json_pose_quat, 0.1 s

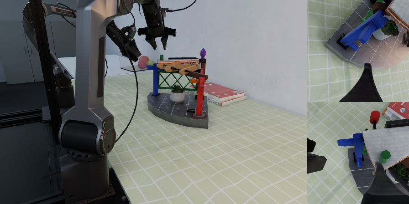R 357 64 268, 45 46 -77, 70 -71 -1, 34. L 302 176 217, 55 -45 -70, -10 -87 48, 49. Camera -46 -676 337, 42 84 -34, 89 -45 0
{"right": {"position": [0.357, 0.064, 0.268], "rotation": [0.133, -0.869, -0.357, -0.316], "gripper": 0.034}, "left": {"position": [0.302, 0.176, 0.217], "rotation": [0.253, 0.923, 0.023, 0.290], "gripper": 0.049}}

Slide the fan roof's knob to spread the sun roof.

{"right": {"position": [0.361, 0.067, 0.263], "rotation": [0.134, -0.869, -0.355, -0.318]}, "left": {"rotation": [0.253, 0.923, 0.024, 0.289], "gripper": 0.050}}
